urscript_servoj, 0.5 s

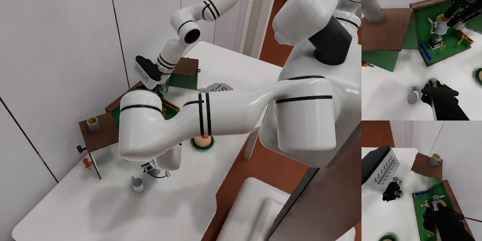R joints 103 103 4 44 -69 34 -13, 470 97 160, 37 31 -88, 91 -31 27, 22. L joints -62 -72 18 -94 6 23 61, 352 204 28, 39 -23 -89, -52 -86 -1, 21. Camera 6 583 849, 34 -56 -76, -85 -53 0
servoj([1.8063, 1.8049, 0.0710, 0.7691, -1.1966, 0.5891, -0.2217]) # right
rq_move(163) # right
servoj([-1.0797, -1.2616, 0.3097, -1.6490, 0.1081, 0.3927, 1.0668]) # left
rq_move(170) # left

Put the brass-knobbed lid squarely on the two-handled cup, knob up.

servoj([1.4101, 1.4364, 0.1067, 1.2813, -1.2474, 0.2030, -0.3749]) # right
rq_move(127) # right
servoj([-1.1558, -1.1822, 0.3312, -1.7540, 0.0610, 0.3948, 1.0631]) # left
rq_move(231) # left
